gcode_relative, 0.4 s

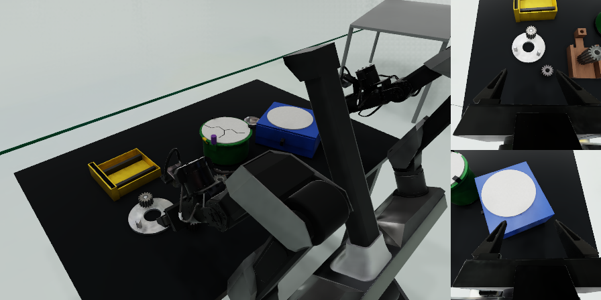R 272 -330 158, 81 0 -59, 0 -100 0, 89. L 253 333 134, 76 2 -64, -1 -100 -5, 92. Camera -218 593 694, 61 -53 -59, -66 -75 0

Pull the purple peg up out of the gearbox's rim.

T1 G91 G1 X52.3 Y28.2 Z7.2 A0.3 B1.3 C4.1 S62.8
T2 G91 G1 X40.0 Y-33.2 Z10.1 A-1.0 B-2.7 C-4.2 S76.8
